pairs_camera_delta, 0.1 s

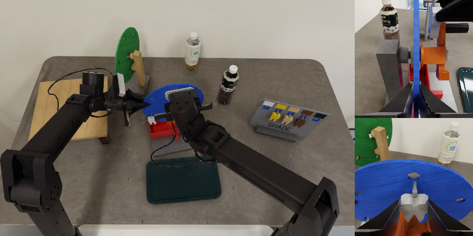R 3 -58 745, -20 -53 83, 98 -19 11, 30. L -102 -48 792, 90 1 43, 22 84 -49, 5. Camera 873, 1 -50 -87

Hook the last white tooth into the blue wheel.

R: position x=-3 y=-5 z=-2 rotation rx=+0.5 ry=-0.7 rz=-0.1 grip=-11 | L: grip=-5
